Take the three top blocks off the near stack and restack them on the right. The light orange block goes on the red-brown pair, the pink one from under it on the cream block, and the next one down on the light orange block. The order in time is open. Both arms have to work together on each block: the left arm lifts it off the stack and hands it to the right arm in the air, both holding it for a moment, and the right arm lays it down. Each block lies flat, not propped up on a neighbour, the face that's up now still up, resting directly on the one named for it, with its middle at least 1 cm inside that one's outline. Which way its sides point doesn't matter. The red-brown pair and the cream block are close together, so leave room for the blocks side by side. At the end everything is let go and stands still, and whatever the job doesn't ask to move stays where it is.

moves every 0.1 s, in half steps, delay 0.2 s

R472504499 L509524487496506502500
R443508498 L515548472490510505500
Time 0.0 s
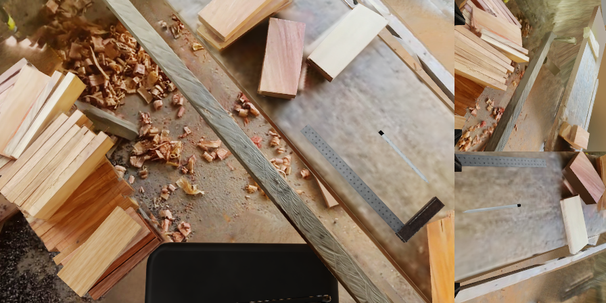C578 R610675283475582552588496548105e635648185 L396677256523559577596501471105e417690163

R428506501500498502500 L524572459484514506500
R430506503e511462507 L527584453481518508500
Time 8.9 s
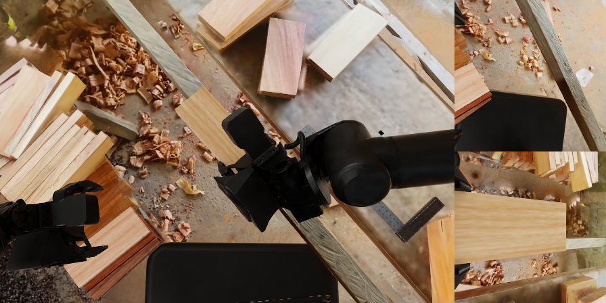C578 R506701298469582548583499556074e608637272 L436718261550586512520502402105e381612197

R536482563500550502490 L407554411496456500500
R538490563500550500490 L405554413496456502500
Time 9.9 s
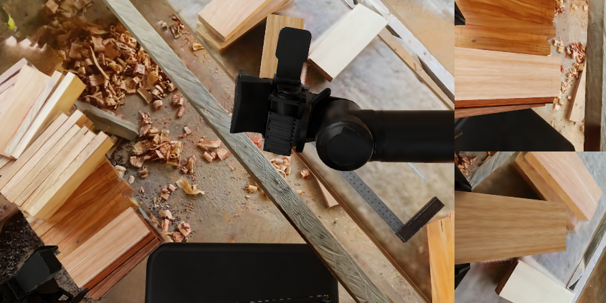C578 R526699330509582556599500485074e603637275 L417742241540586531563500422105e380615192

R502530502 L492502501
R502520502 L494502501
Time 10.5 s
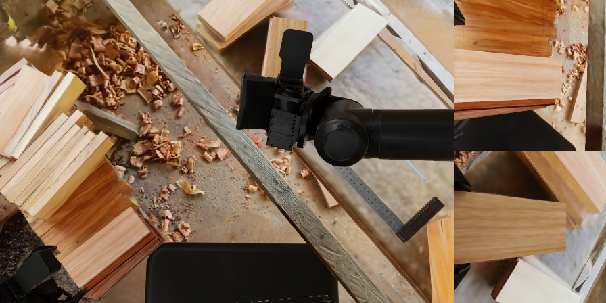C578 R528706331510582556599499484074e602637276 L416742241539587531563500422105e380615192

hold
hold
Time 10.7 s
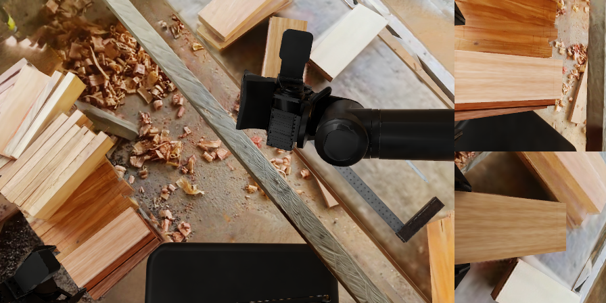C578 R527706331510582557599499484074e602637276 L416742241539587531563500422105e380615192

R500502500
R500504500
R500508500
R500508498
R500508498e492484505
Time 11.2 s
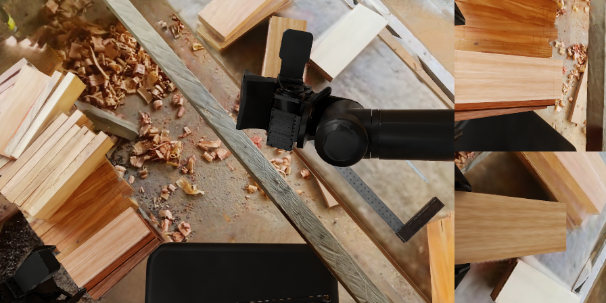C578 R527707331510582557599500484074e602637276 L416742241539587531563500422105e380615192

R500500500
R500500500500500500490
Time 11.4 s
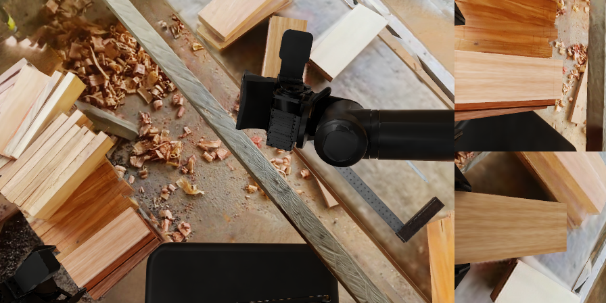C578 R527707332509582557599500483074e601636276 L416742241539587531563500422105e380615192

hold
hold
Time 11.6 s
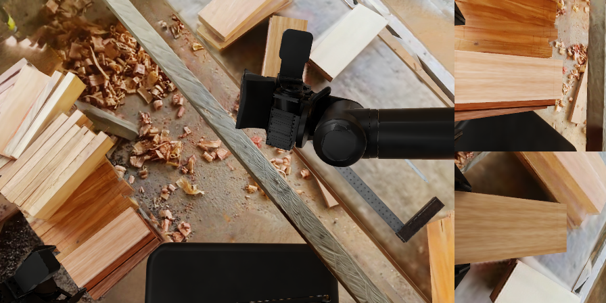C578 R527707332510582557599500483074e601635276 L416742241539587531563500422105e380615192

hold
hold
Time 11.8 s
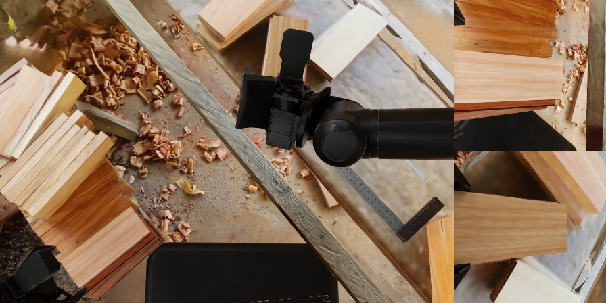C578 R527707332510582557599500483074e601635276 L416742241539587531563500422105e380615192

R500500498500500500531 L509518505500502500500
R500500498500500500531 L515538513
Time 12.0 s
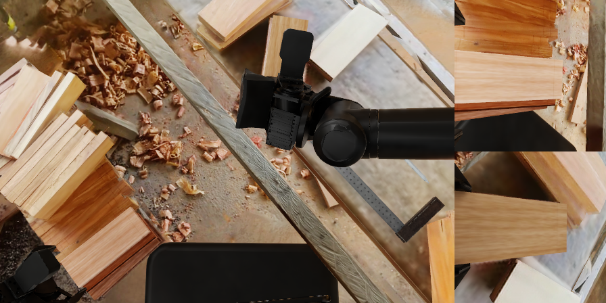C578 R527707332510582557599500483074e601635276 L416742241539587531563500422105e380616192

R500500500500500500528 L522542516500502498500
R500500500500500500512 L518540518
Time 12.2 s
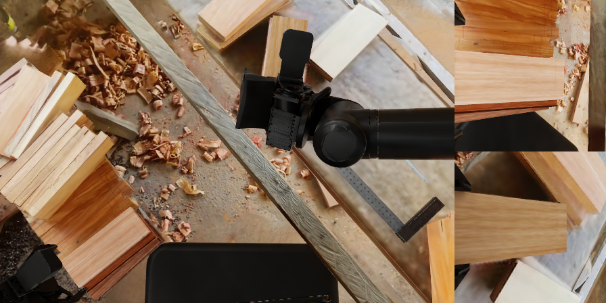C578 R527707332509582557599500483093e601635276 L417746242539587531562500421105e379619192

R499482488e498474502 L516534515
R498466476e500464500 L515528511
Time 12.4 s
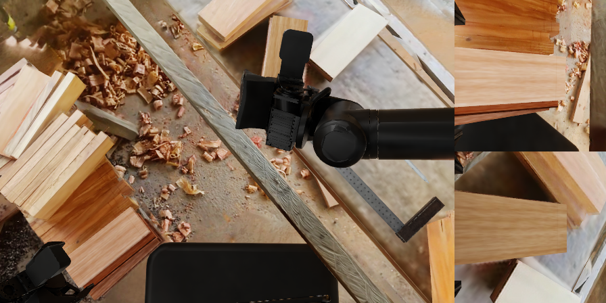C578 R527707332509582557599500483104e601634276 L418750244539587531561500421105e378624192

R493444467 L511520507
R492436461 L511514507
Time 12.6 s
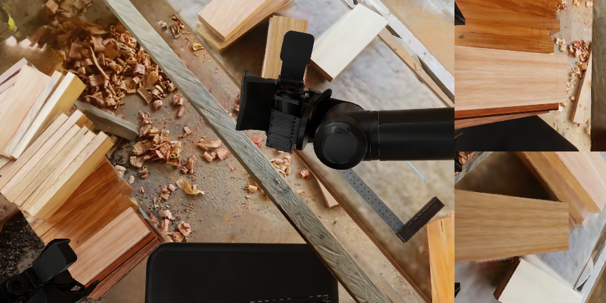C578 R527704329509582557599500483104e601632276 L420753245539587530561500421105e378628192

R490440465 L507508505500500500460
R491446471e500454496 L504504504500500500460
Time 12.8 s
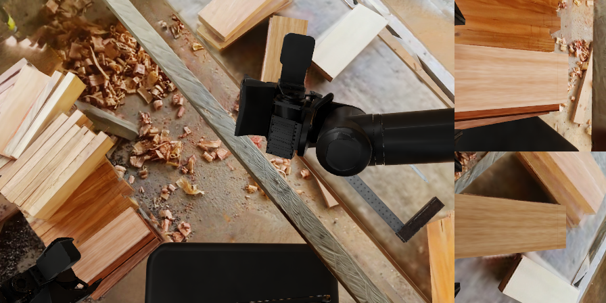C578 R527699325510582556599500483104e602629276 L421755245539587530561500421105e378630192

R496470484e498462498 L502502502502500500460
R498484498 L502500502502500500460
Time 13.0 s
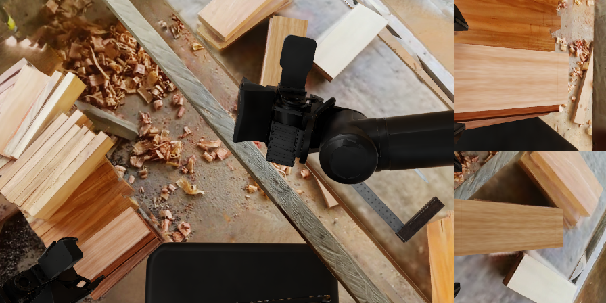C578 R526694321509582556599500483104e602626276 L421755245539587530561500421077e378631192

L502500500500500500460
L502500500500500500460
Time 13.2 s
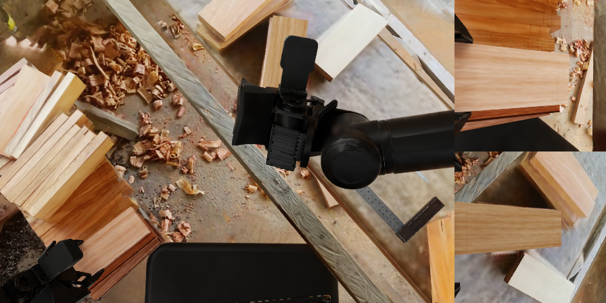C578 R525692321509582557599500483104e602623275 L421755246539587531561500421074e378631192

R495500472500488500500 L502480500500500500460
R490500445500476500500 L502460500
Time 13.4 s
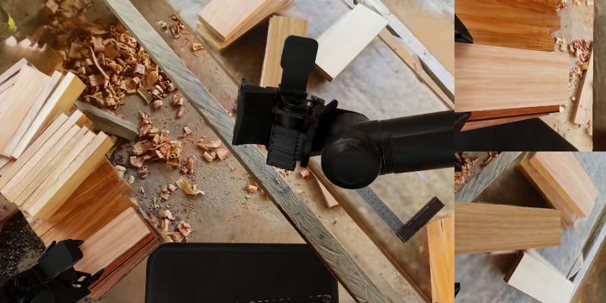C578 R525692321509582557599500483104e602623275 L421755246539587530561500421074e378630192

R489502433500462500500 L507432505502508498490
R487504435500452500500e537472470 L513414509502514498490
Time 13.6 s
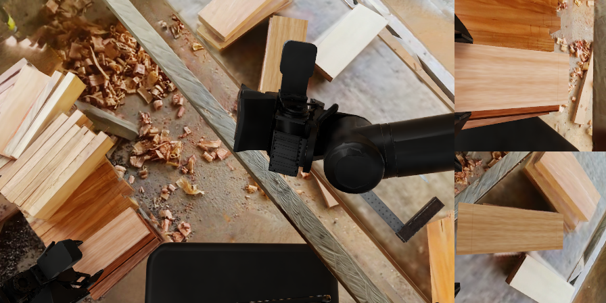C578 R524692316504582558600500492104e605623274 L420752245538587530561500421074e378627192

R490504437500450498500e537470468 L544412534502530498490
R492502439502450498500 L576420555502544498490
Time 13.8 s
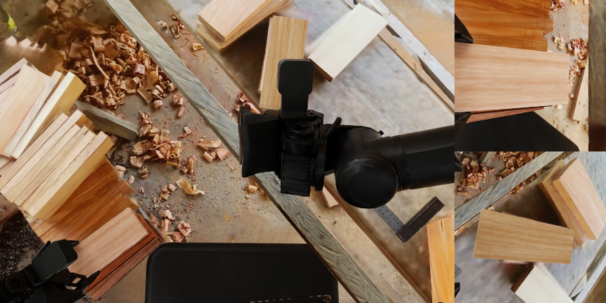C578 R522693309493582557599501510104e608621271 L421744245540587528558500418074e379620193

R490504439500452500500 L596434577504548498490
R490508439500452498500 L605450584504548498490
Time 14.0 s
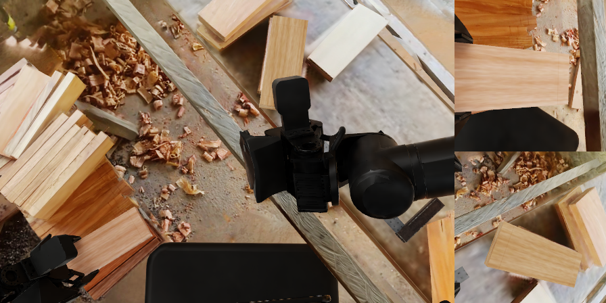C578 R521693302483582555596500529104e612619268 L427736250544587521544499410074e379619193

R490508441500452498500 L609454588506548497490
R490508439500452500500 L607452588506548497490
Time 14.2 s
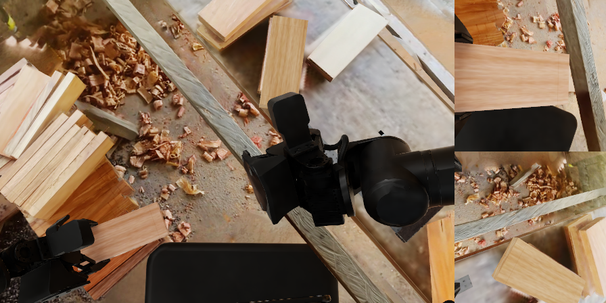C578 R519694295473582551589500546104e615618265 L438732257547587511527498404074e378628195

R488508441502452500500 L605452588506548497490
R486510441502452498500 L603454588506546497490
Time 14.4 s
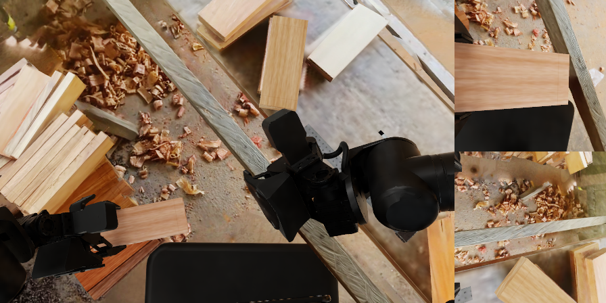C578 R517695289464582545579500562104e617618263 L448728265549587502508497400074e380646199

R478512444500450498500 L590462577504540498490e571616604
R475516446500450500500 L581468566502536498490e566572600
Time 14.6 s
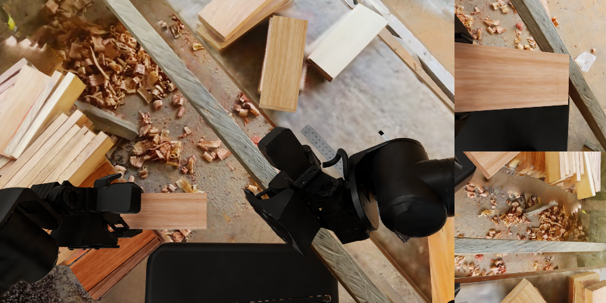C578 R516697282457582538566500575104e618617262 L459724273549587495491499400074e385664207

R463524468502452500500e475504527 L561478552502528500490
R452532483500454498500 L548482541502522500490
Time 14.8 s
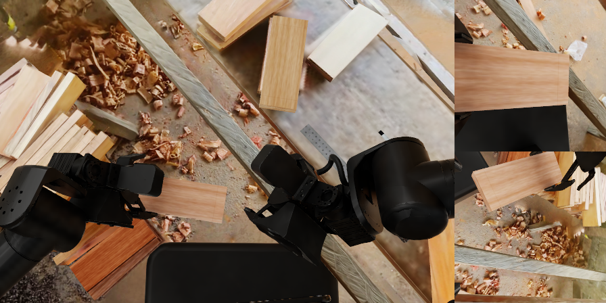C578 R513698276450582529550500586104e617617263 L468720280549587488478499403074e392673217

R450530503500474498500 L524490520500512500490
R455528515500492500500 L507496507
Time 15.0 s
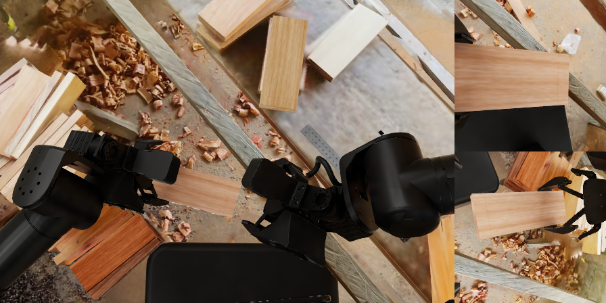C578 R508701274446582520534500594104e613617266 L473718284548587485470500405074e396675223

R473518511
R492508503
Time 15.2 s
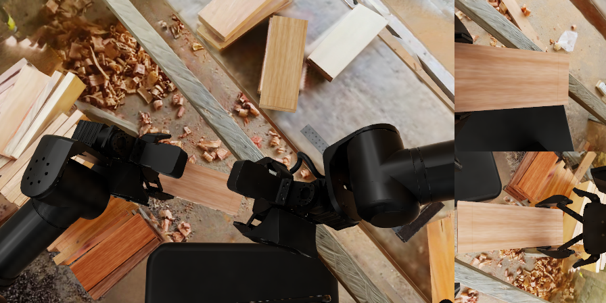C578 R503704275446582518531500595104e609618270 L474718285548587485469500405074e398676226

hold
hold
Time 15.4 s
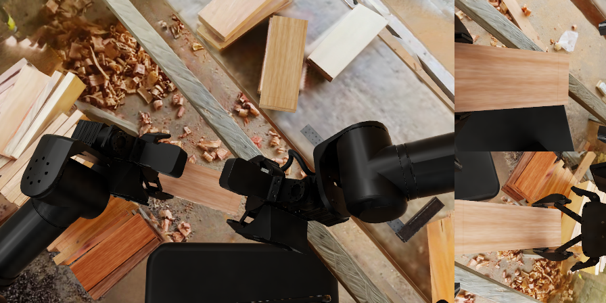C578 R502705275446582518531500595104e607618272 L474718285547587485469500405074e398676226

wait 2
R484518506
R471536509
R469546507
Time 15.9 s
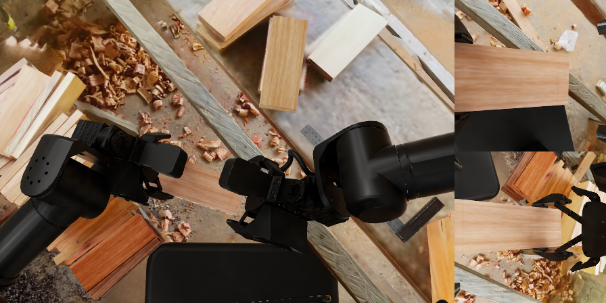C578 R501706276445582518531500595104e605619273 L474718285547587484468500405074e398676226

R473548507
R479542506
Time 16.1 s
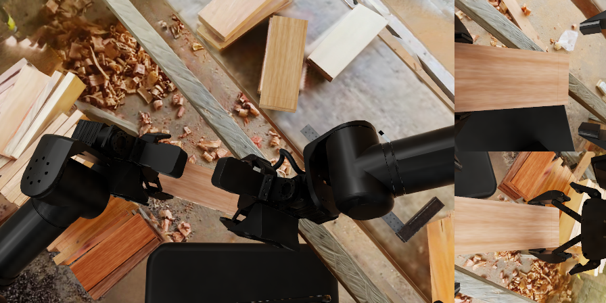C578 R497710277445582518531500595104e601622276 L474718285547587484468500405074e398676226

R482536506
R486526503
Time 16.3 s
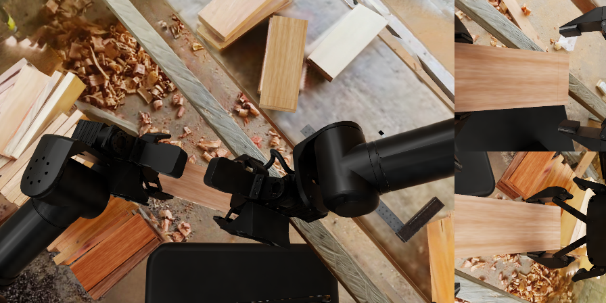C578 R495714278445582518531500595104e598624278 L474718285547587484468500405074e398676226

R490520503
R496510500500500498460
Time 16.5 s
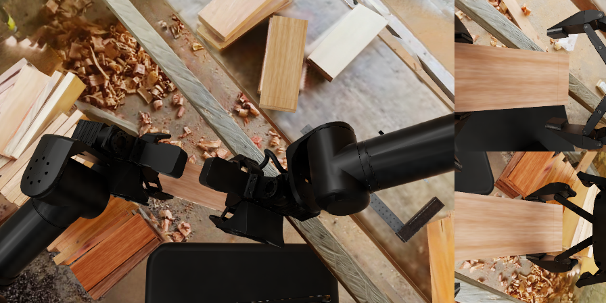C578 R493717278445582518531500595104e596626279 L474718285547587484468500405074e398676226

R500504500500500498460
R502502500500500500460
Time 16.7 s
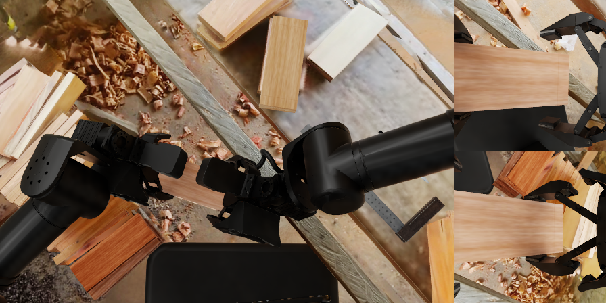C578 R492718278445582518531500595098e595627279 L474718285547587484468500405074e398676226

R502500502502500500460
R502500502500500500460
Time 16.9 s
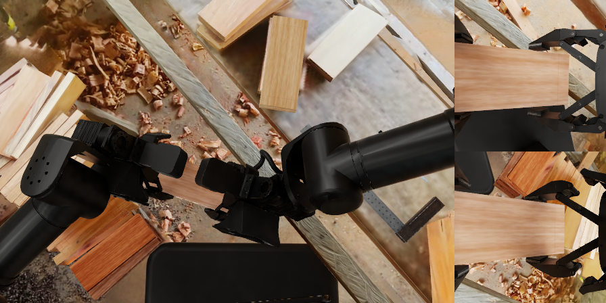C578 R492718278445582518531500595074e594627279 L474718285547587484468500405074e398676226

R502500502500500500460
R502500502500500500460
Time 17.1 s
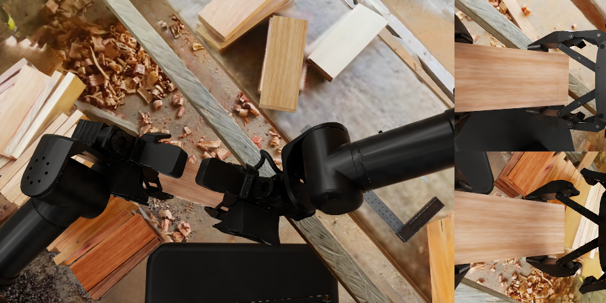C578 R492718278445582518531500595074e594627279 L474718285547587485468500405074e398676226

R502500502
R500500500
